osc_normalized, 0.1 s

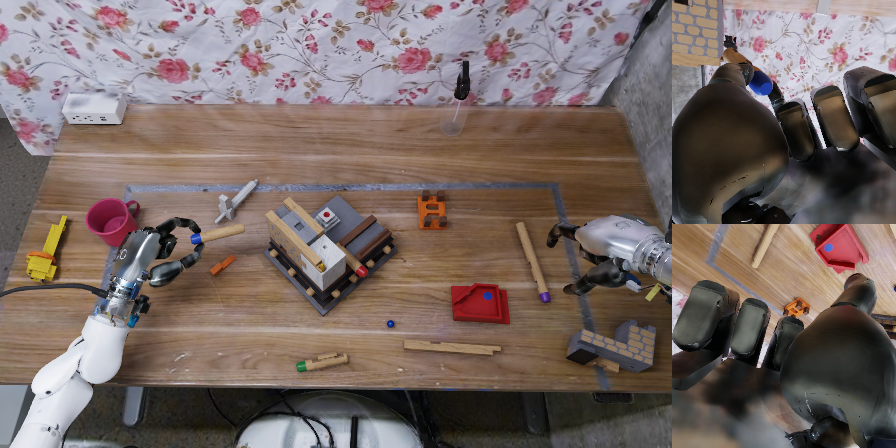R 468 -382 271, -3 26 -97, -99 -11 0, 70, tips -6 -132 242, -7 -217 242, 9 -150 145, 31 -152 139, 49 -153 126. L 566 264 158, 47 -80 -37, 85 32 41, 17, tips -30 158 223, -30 186 222, -17 159 128, 3 163 122, 21 171 111. Camera 109 -12 1041, 49 1 -87, 2 -100 0

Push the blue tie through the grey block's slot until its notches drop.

[0.000, 0.000, 0.000, 0.000, 0.000, 0.000, -0.50, 0.000, 0.000, 0.000, 0.000, 0.000, 0.000, 0.000, 0.000, 0.000, 0.000, 0.000, 0.000, 0.000, 0.000, 0.000, -0.021, -0.027, -0.015, -0.082, 0.060, 0.046, 1.00, 0.000, 0.000, 0.000, 0.000, 0.000, 0.000, 0.000, 0.000, 0.000, 0.000, 0.000, 0.000, 0.000, 0.000, 0.000]
